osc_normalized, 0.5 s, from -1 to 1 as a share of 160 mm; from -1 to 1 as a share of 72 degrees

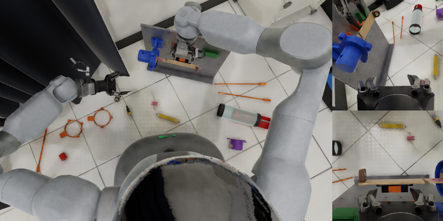R 532 -81 338, 1 -1 -100, 29 96 -1, 74. L 444 174 292, 24 -75 -62, -92 3 -39, 71. Camera 123 19 1268, 18 -1 -98, -6 -100 0

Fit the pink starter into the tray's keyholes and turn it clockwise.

[-0.292, 0.136, 0.128, 0.075, 0.047, -0.222, -0.57, 0.000, 0.000, 0.000, 0.000, 0.000, 0.000, -0.47]
